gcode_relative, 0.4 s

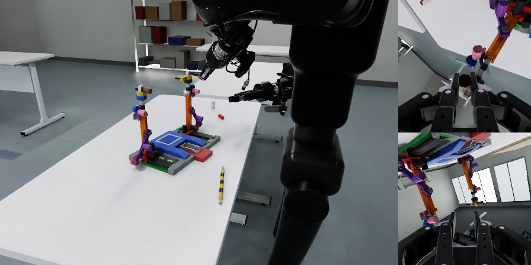R 288 -91 158, 63 77 -7, -72 63 29, 30. L 392 -41 249, 59 -53 -61, 20 83 -52, 17. Camera 28 912 470, 34 -85 -40, -93 -37 0

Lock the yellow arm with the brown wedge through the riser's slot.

T1 G91 G1 X0.0 Y0.0 Z0.0 A0.0 B0.0 C0.0 S30.9
T2 G91 G1 X-3.6 Y0.7 Z-0.3 A0.0 B0.0 C0.0 S0.0
